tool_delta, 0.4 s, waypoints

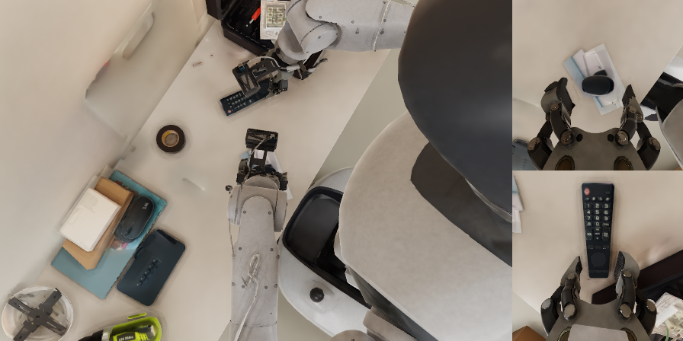R 17 927 375, -38 90 -19, -45 0 89, 61. L 20 920 149, 6 91 42, 99 0 -14, 91. Camera 954, 0 99 17, 100 0 0

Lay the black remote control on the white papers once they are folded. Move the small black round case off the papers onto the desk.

R493500510500500500501 L494499516500500500493
